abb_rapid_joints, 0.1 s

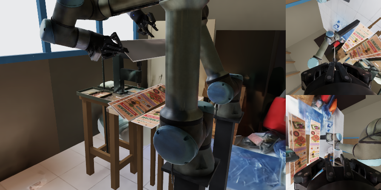R joints 86 -63 40 -18 -91 -91, 425 -179 409, -77 2 -64, -64 2 77, 40. L joints 93 -88 97 -43 -151 98, 351 195 339, -36 -89 -27, 64 -2 -77, 3. Camera -206 924 421, 52 -81 -29, -84 -54 0
T_ROB_R: MoveAbsJ [86.2,-62.7,40.4,-18.2,-91.4,-90.5], vmax, fine, tool0;
T_ROB_R: g_MoveTo 40.5;
T_ROB_L: MoveAbsJ [92.5,-88.3,97.4,-42.7,-151.2,97.9], vmax, fine, tool0;
T_ROB_L: g_MoveTo 2.7;

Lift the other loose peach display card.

T_ROB_R: MoveAbsJ [78.6,-64.6,43.2,-19.7,-97.1,-95.4], vmax, fine, tool0;
T_ROB_R: g_MoveTo 39.9;
T_ROB_L: g_MoveTo 0.0;
